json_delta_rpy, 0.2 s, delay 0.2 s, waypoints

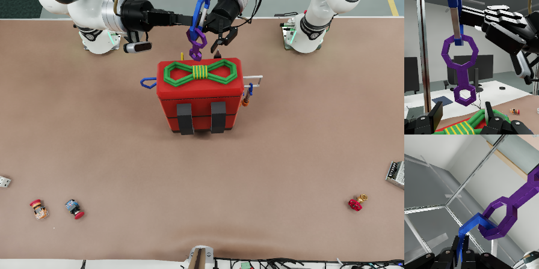R 413 -14 588, 32 93 19, -65 36 -67, 8. L 367 17 449, 87 -49 -2, -49 -87 0, 62. Camera 863 31 1039, -33 -2 -94, -1 100 -2

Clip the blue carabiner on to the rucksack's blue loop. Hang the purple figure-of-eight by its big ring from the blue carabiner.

{"right": {"position": {"x": 3.9, "y": -85.8, "z": 0.3}, "rotation": {"roll": 0.3, "pitch": 0.2, "yaw": 0.1}, "grip": 0.00}, "left": {"position": {"x": 2.0, "y": 125.6, "z": 9.8}, "rotation": {"roll": 15.7, "pitch": -1.3, "yaw": -3.9}, "grip": 0.70}}
